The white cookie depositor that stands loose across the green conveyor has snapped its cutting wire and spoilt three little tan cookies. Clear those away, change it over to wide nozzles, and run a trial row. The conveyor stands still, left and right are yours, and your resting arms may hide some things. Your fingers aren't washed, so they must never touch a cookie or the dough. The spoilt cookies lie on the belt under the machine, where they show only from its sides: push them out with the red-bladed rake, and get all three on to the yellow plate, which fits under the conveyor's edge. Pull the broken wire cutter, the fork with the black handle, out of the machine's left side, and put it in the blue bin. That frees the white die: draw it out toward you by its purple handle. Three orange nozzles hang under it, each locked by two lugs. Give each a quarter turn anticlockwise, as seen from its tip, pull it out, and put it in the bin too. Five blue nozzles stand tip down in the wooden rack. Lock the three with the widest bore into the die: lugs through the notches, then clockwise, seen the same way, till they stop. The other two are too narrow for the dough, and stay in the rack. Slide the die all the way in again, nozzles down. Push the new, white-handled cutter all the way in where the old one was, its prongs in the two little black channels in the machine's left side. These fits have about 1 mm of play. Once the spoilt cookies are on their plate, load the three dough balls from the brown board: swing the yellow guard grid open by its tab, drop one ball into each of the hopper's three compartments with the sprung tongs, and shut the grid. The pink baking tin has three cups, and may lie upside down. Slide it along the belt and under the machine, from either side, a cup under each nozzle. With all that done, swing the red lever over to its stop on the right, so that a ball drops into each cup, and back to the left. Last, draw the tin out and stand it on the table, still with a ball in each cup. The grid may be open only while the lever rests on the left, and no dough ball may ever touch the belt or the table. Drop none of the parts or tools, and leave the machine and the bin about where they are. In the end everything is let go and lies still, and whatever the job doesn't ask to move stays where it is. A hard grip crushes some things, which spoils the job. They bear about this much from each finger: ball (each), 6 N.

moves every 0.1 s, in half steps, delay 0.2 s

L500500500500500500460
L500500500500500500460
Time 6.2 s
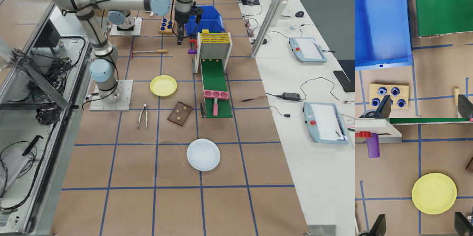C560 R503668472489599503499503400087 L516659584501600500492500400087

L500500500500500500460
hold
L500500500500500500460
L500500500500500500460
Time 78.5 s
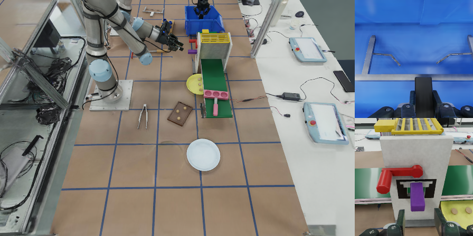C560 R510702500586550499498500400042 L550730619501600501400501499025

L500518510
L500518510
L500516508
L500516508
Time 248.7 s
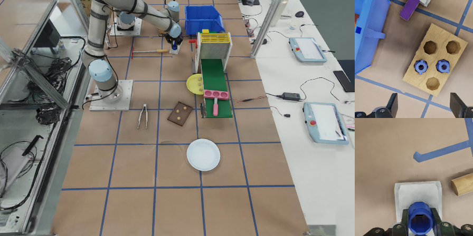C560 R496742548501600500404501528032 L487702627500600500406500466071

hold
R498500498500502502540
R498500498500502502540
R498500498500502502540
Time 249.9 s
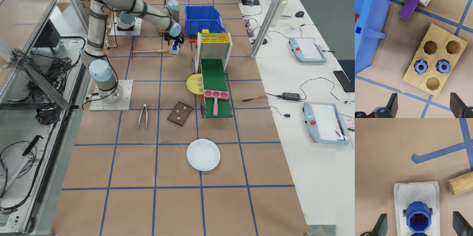C560 R495740547500600500404500529084 L487702627500600500406500466071

R502474502
R502484502
R502490502
R502494502
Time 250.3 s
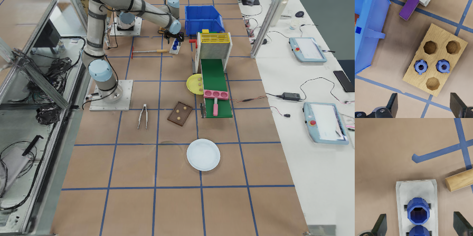C560 R495736547500600500404500529085 L487702627500600500406500466071

R502496500
hold
hold
R498498502502498500500
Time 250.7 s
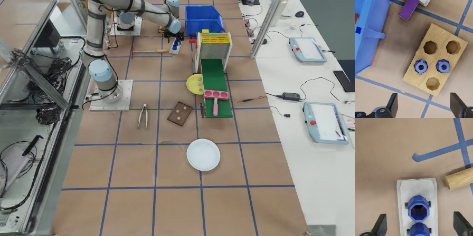C560 R496734547501600500404501529085 L487702627500600500406500466071

R492484506508492496500
R482464514518484488500
R468440521528474480500
R452412527539464469500
R435388531547452459500
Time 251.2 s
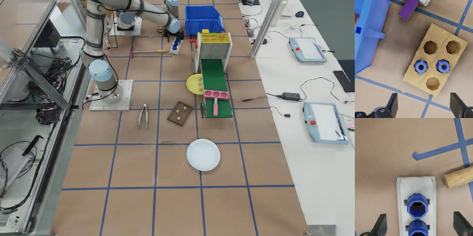C560 R495732548503600503404502526085 L487702627500600500406500466071

R416364529553444449500
R396348526555436439500
R378336518555432431500
R362332506553430425500
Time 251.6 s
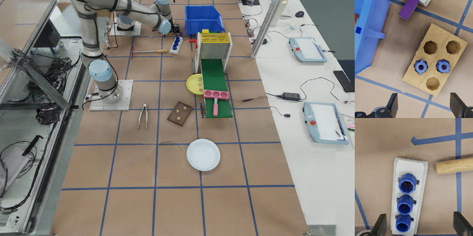C560 R490722551514597519401511513085 L487702627500600500406500466071

R350336497549432421500
R342344487545436421500
R344360479539442423500
R352380473533448429500
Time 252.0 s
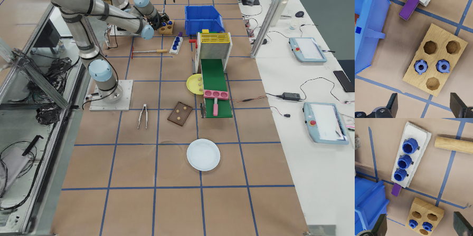C560 R473699553532580550410543489085 L487702627500600500406500466071

R372406472527458440500
R402434478519470454500
R434460485513480470500
R462478491508490482500
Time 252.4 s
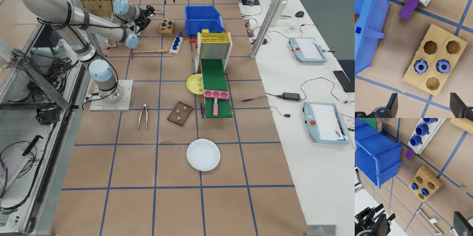C560 R457685551540562567429567480085 L487702627500600500406500466071

R480490494504494492500
R490496498
R494500498
hold
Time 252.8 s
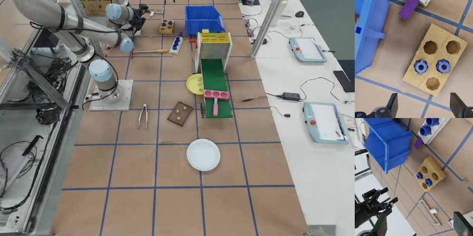C560 R450680549542553574439577479085 L487702627500600500406500466071

hold
hold
hold
hold
